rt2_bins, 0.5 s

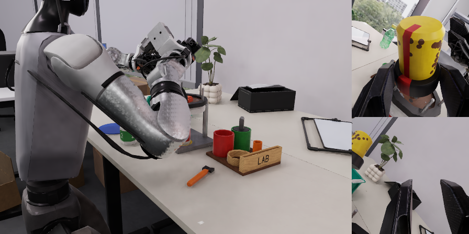R 322 12 282, 70 67 23, 39 -63 67, 28. L 324 131 224, 43 -90 3, -77 -35 53, 42. Camera -116 -660 327, 49 82 -29, 86 -51 0

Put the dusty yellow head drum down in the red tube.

0 145 142 134 112 70 157 171 154 117 172 74 161 107 254
